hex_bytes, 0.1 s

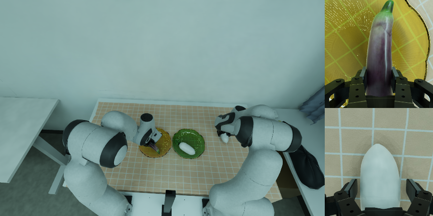R 490 1092 605, -1 100 -1, -100 -1 -1, 69. L -85 1056 520, 0 100 1, -60 1 -80, 31. Camera 1128, 1 78 63, 100 -1 0

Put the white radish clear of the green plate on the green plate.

800800800800800800AC58008038417F18097FFFFD
